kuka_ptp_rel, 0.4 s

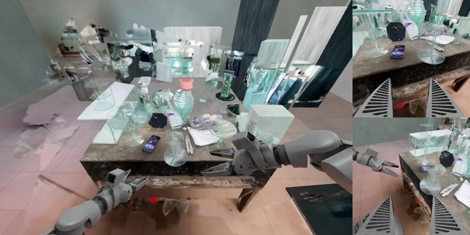R joints -68 -45 13 -143 18 -57 55, 412 -104 241, 37 67 -64, 88 -48 0, 98. L joints 88 15 -8 -125 -6 28 -21, 461 219 76, 80 -29 -53, -34 -94 0, 93. Base. Camera 56 24 725, 81 0 -59, 0 -100 -1

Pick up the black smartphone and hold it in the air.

R: GRIP(99.8)
L: GRIP(93.5)
SET_base({forward 19.1, left 1.3, turn_left 0.00})
